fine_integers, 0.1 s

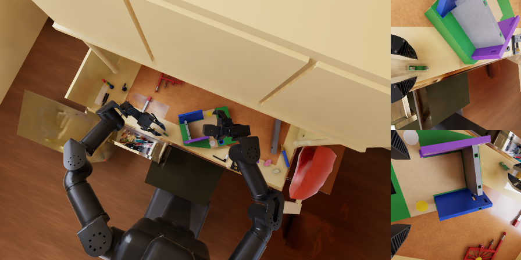R 588 14 140, 12 42 -90, 89 35 28, 93. L 452 267 31, -16 -69 -70, -97 23 -1, 26. Camera 413 46 1126, 11 4 -99, 38 -93 0
58805,1435,14007,-15943,-24742,-6448,9347,45157,26748,3106,15152,-19268,6425,2633

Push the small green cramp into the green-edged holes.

58785,1458,14009,-15953,-24747,-6451,9368,44976,26383,2669,15158,-19256,6408,2710
